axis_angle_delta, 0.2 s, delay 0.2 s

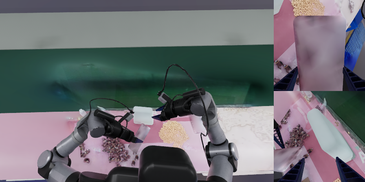R 398 -24 262, 5 72 -69, 86 -38 -33, 56. L 263 63 217, 0 -72 -69, -47 -61 64, 76. Camera 44 59 1234, 45 3 -89, 8 -100 1

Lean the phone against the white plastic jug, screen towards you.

right position: -5.8 0.2 0.8; rotation: 0.06 0.77 -0.64 37.5; gripper: 5.5
left position: 0.0 0.0 0.0; rotation: -0.78 0.57 0.27 0.1; gripper: 5.5
